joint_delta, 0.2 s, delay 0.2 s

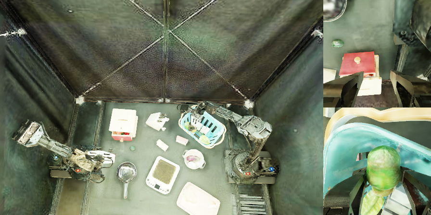R joints -51 14 21 31 59 -49, 228 -168 76, -30 32 -90, 88 -27 -39, 48. L joints -22 -33 52 26 86 66, 46 318 165, 50 4 -86, 5 100 7, 46. Camera -210 6 1259, 43 1 -90, 3 -100 0

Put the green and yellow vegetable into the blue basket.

R498496500503499496513 L500500500500500500499
